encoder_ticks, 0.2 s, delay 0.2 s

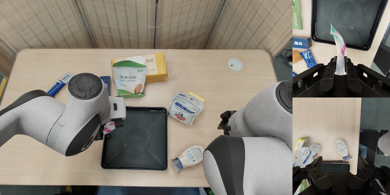R joints 1 -40 1 -154 -1 113 45, 329 -244 293, -2 -3 -100, -100 -4 2, 85. L joints -21 -16 4 -151 11 132 10, 388 157 193, -1 13 -99, -98 -19 -1, 17. Camera 217 -17 877, 39 2 -92, 4 -100 0
2060,1597,2061,294,2037,3338,2559,85,1809,1868,2095,333,2171,3547,2162,17

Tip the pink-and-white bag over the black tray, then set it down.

2060,1597,2061,294,2037,3338,2559,85,1768,2032,1978,487,2294,3378,1949,0
